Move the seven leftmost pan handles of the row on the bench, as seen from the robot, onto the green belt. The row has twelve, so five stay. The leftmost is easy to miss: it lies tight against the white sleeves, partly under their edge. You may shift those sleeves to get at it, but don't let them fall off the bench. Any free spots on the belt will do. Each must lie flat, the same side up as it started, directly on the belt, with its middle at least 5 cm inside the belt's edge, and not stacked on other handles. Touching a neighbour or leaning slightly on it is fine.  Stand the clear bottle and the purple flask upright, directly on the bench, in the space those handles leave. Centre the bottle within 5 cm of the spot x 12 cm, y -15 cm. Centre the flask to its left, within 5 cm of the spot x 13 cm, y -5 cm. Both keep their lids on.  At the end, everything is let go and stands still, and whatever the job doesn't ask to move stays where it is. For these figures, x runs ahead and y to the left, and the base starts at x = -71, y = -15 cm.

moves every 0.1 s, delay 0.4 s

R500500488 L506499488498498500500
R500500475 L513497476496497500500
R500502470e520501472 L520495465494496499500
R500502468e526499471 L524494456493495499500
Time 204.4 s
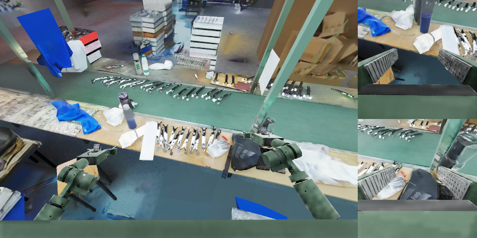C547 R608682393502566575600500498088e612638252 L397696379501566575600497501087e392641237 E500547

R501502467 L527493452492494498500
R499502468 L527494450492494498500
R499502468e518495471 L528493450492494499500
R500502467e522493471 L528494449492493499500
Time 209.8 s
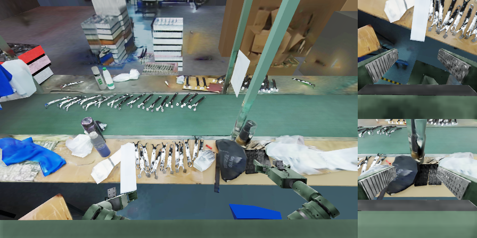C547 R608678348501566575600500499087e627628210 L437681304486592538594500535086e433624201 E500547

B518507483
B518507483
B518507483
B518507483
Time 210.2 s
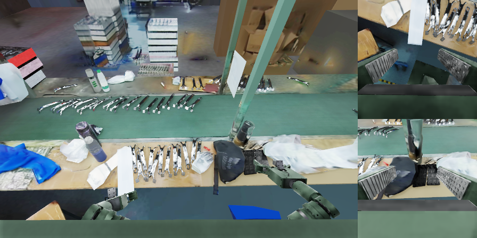C547 R614686348501566575600500498087e633636209 L443689304486592538594500535086e439632201 E500547

B518507483
B518507483
B518507483
B518507483
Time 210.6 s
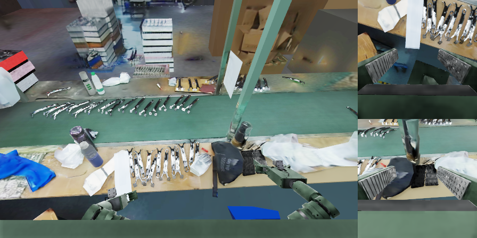C546 R608682348501566575600500498087e627632210 L437685304486592538594500534086e433628202 E500547

B518507483
B518507483
B518507483
B517507483
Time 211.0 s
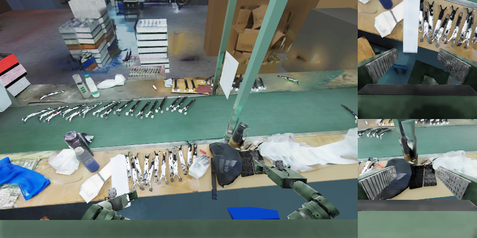C547 R609682345502566575600500498087e627632207 L438685303487592538594500534086e433628201 E500547

B517507483
B517506483
B518506483
B518506483
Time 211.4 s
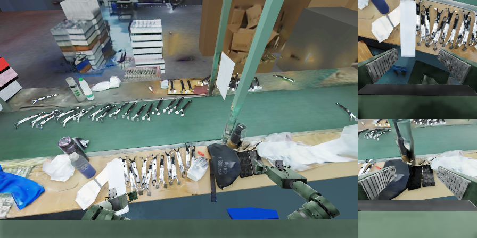C547 R607684348501566575600500498087e627634210 L437686304486592538594500535086e433629202 E500547

B518506483
B519506483
B518506484
B519506484
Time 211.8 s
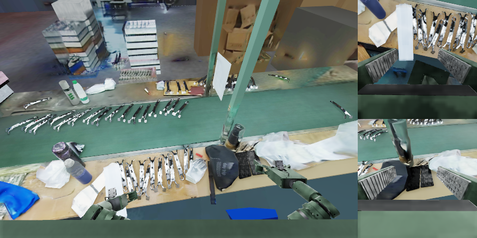C547 R607682346502566575600500497087e624632208 L435684304487592538594500533086e431628202 E500547

B519506483
B519506483
B518506483
B518506483
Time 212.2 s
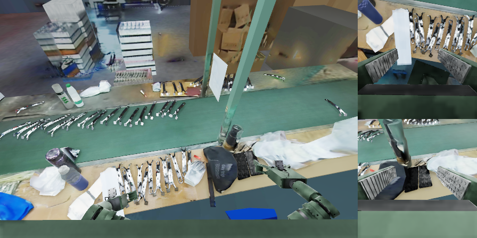C547 R610684351501566575600500498087e630634212 L440686307486592538594500535086e436629204 E500547

B518506483
B518505483
B519505483
B519505483
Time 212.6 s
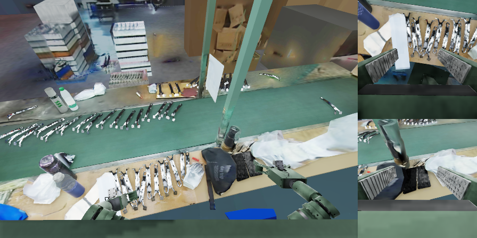C547 R604682348503566575600500496087e621632210 L433684308487592538594500533086e427627206 E500547

B519506483
B518506483
B518506483
B518506483
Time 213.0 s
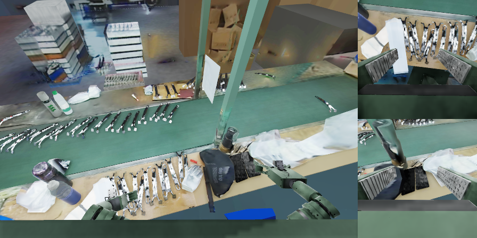C547 R604683347502566575600500497087e622633209 L433686305487592538594500534086e429629202 E500547

B518506484
B519506483
B519506483
B519506483
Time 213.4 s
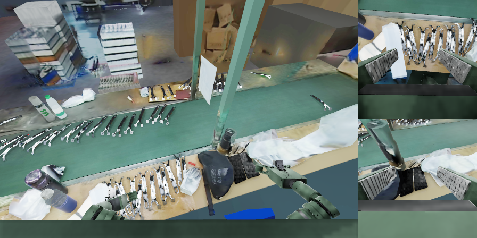C547 R609682347501566575600500498087e628632209 L438685304486592538594500534086e434628201 E500547

B518505483
B518505483
B518505483
B514504488
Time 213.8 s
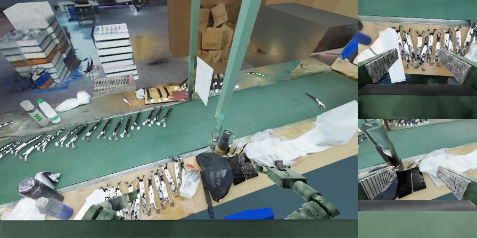C547 R606685349502566575600500498087e624635211 L435687306487592538594500534086e430630204 E500547

B509503492
hold
hold
hold
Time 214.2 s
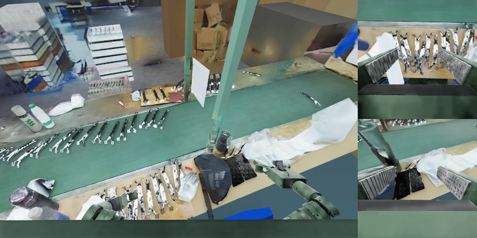C547 R608685346502566575600500497087e626635208 L437687304487592538594500534086e432630201 E500547

hold
hold
L506510503500501500460
L513520506500501500460
